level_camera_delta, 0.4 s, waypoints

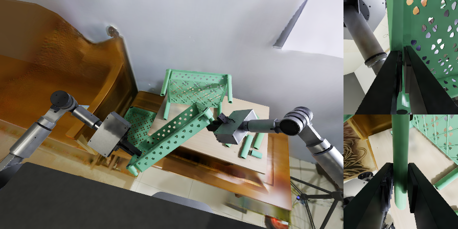R 157 608 343, -53 74 43, 68 6 73, 17. L -140 581 213, 78 44 -45, 63 -52 57, 3. Base. Head 14 57. Camera 1003, -2 83 55, 100 2 0

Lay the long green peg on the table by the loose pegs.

R504504495500500500496 L501499500500500499497 B500500500
